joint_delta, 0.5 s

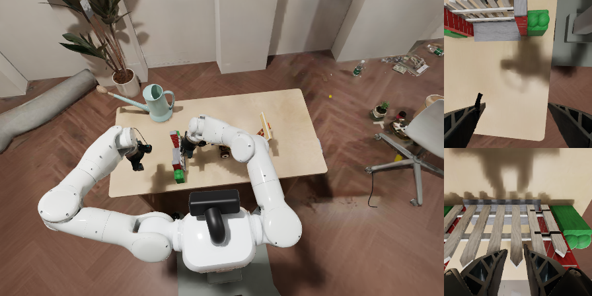R joints 9 -100 -50 -50 -90 -13 -44, 466 177 129, -4 50 -87, -100 -9 0, 19. L joints -58 -24 67 -106 -27 28 -66, 387 345 230, 9 -1 -100, -99 -10 -9, 75. Camera -138 -21 1304, 46 -1 -89, -6 -100 -2

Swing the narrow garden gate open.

R497499499505499501494481 L500500500500500500500501
